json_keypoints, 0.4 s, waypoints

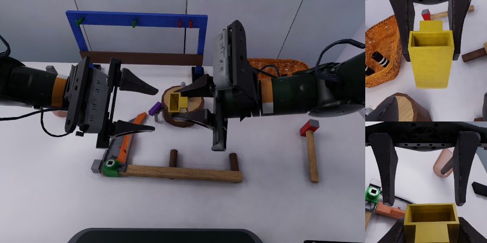R 239 -23 187, 22 91 -36, 90 -4 44, 36. L 244 37 169, 14 -91 -38, -91 4 -42, 69. Camera -19 -18 439, 65 -3 -76, 0 -100 3
{"right": {"points": [212.8, -131.8, 229.5, 214.2, -21.6, 174.3, 264.1, -24.0, 199.0]}, "left": {"points": [226.7, 146.7, 215.2, 203.7, 38.7, 150.6, 284.0, 35.6, 188.1]}}

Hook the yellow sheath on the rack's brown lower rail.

{"right": {"points": [210.1, -129.4, 229.2, 223.8, -18.3, 184.8, 242.0, -19.0, 193.2]}, "left": {"points": [226.7, 146.6, 215.3, 203.3, 38.7, 150.5, 284.4, 35.5, 188.2]}}
